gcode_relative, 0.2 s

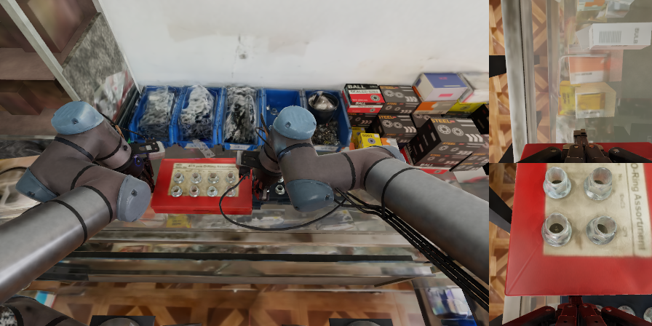R 396 -37 104, 0 20 -98, 100 -1 0, 0. L 396 266 106, 0 -20 -98, 100 0 0, 0. Camera 77 1 759, 54 0 -84, 1 -100 1

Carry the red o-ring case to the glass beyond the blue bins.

T1 G91 G1 X0.0 Y-12.0 Z0.2 A0.0 B0.0 C0.0 S0.3
T2 G91 G1 X0.3 Y-11.8 Z-0.4
